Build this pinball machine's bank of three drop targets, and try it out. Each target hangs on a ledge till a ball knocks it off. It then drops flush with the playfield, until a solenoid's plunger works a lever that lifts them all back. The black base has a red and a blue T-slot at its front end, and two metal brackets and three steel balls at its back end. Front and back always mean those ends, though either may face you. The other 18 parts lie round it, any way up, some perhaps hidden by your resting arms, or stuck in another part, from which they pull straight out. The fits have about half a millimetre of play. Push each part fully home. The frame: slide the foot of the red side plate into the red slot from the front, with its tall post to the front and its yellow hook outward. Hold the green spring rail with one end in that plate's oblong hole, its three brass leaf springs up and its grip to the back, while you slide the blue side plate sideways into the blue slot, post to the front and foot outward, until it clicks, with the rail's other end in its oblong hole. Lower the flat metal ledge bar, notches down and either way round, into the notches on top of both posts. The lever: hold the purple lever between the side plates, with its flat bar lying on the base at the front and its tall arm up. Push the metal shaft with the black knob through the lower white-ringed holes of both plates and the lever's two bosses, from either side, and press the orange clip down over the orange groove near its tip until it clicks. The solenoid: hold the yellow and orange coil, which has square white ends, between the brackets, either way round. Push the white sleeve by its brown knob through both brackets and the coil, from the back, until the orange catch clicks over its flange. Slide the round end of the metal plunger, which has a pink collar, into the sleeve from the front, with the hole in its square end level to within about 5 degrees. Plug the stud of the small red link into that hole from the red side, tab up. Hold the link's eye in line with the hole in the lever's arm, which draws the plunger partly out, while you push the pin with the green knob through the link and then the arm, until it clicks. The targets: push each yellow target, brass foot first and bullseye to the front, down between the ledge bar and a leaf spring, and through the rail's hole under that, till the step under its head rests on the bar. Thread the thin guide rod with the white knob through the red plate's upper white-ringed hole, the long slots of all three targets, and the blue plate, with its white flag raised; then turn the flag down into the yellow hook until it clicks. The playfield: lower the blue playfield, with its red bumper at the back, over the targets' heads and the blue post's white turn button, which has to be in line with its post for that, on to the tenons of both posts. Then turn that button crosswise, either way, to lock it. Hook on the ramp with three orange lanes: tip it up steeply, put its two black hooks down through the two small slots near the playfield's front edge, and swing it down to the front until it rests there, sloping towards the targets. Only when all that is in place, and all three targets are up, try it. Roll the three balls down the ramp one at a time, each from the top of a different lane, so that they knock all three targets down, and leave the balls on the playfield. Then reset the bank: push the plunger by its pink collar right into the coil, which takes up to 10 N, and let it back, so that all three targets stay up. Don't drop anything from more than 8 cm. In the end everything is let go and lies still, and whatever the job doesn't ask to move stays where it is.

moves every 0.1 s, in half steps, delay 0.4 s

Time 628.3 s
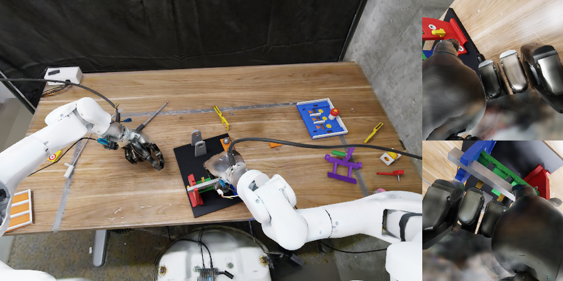C557 R502683336490599502523505403008e605642294 L457695354551548429499583555036e397613287

R498506500494500503494
R500500500500500500494
R500500500500500500494
hold
R500500498
